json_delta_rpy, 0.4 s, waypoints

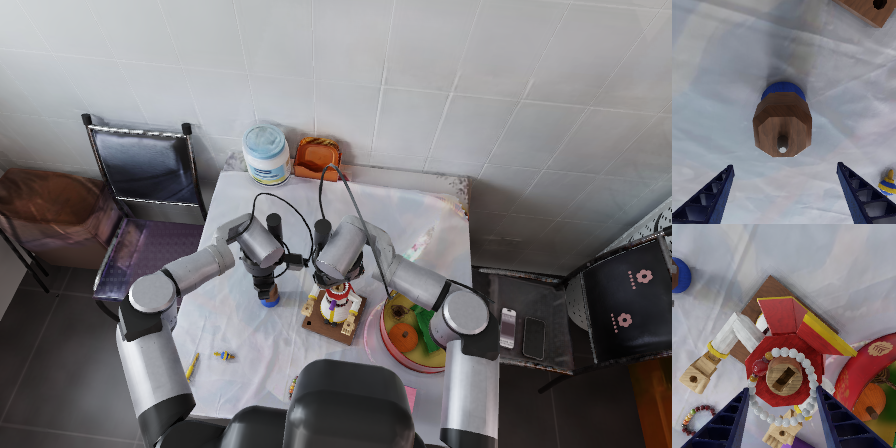R 437 15 225, 16 7 -98, 44 -90 0, 50. L 447 223 132, 1 0 -100, -97 -25 -1, 77. Camera 28 0 1264, 49 3 -87, 11 -99 2

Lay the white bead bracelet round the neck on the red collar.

{"right": {"position": {"x": 0.0, "y": 0.0, "z": -12.4}, "rotation": {"roll": 0.1, "pitch": 0.0, "yaw": 0.1}, "grip": 0.42}, "left": {"position": {"x": 0.1, "y": -0.1, "z": 0.1}, "rotation": {"roll": 0.0, "pitch": -0.1, "yaw": 0.0}, "grip": 0.75}}
